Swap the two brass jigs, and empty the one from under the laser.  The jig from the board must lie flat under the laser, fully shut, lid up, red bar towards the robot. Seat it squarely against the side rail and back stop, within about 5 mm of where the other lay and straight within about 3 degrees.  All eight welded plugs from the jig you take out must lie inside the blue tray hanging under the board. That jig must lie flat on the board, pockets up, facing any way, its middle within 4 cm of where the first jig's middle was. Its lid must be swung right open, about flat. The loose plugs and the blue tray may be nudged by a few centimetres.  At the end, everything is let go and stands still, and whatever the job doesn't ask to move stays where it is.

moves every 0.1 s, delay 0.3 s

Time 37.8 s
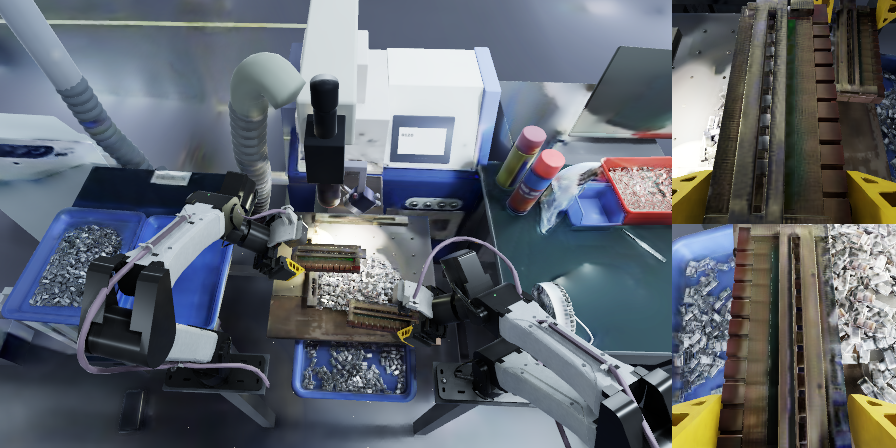C556 R539701324432572510515501599062 L487681350578563497496500400062

R497497498
R498498499
hold
hold
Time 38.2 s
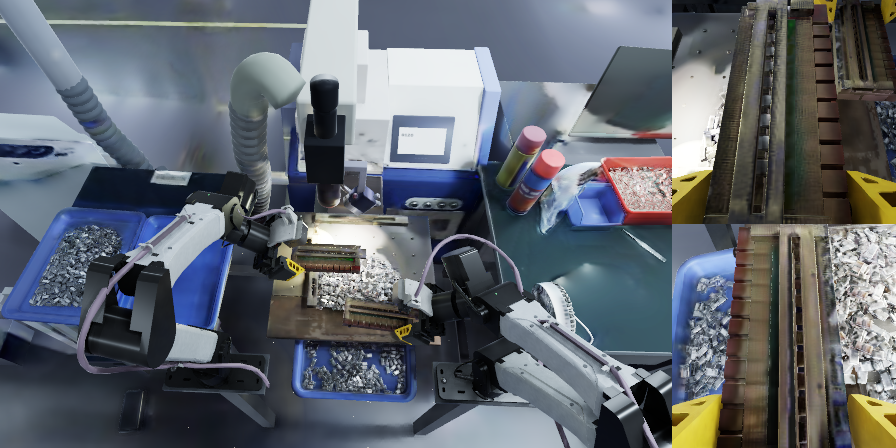C556 R537699324427568508511501599062 L487681350578563497496500400062

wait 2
R505498520509490501490 L500499498508499500490
R510496540518480502490 L500498497516498500490
R518499559515483499490 L498498491520497501490
R522505560509488497490 L498502484518497502490
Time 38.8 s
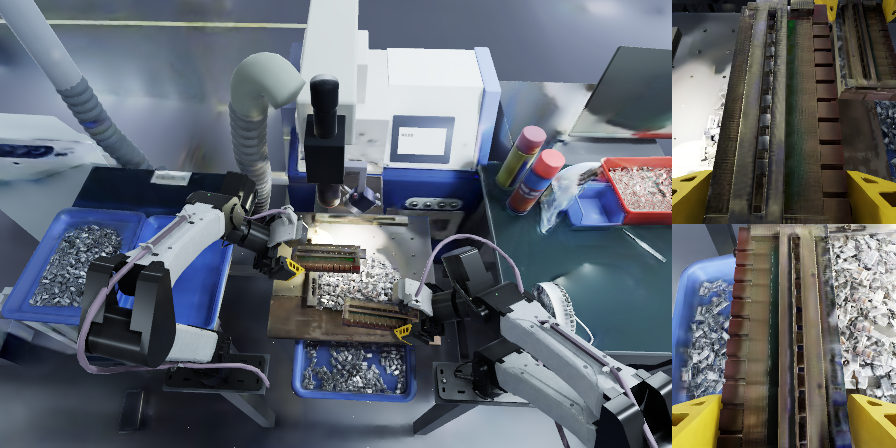C556 R537698324426567508511500599062 L487681351578563498496501400062

R523507558504493497490 L498506484517496503490
R524508556500496497490 L498509486518495504490
R523508553497497498490 L504512478517496508490
R523508553496498498490 L509514472516496512490
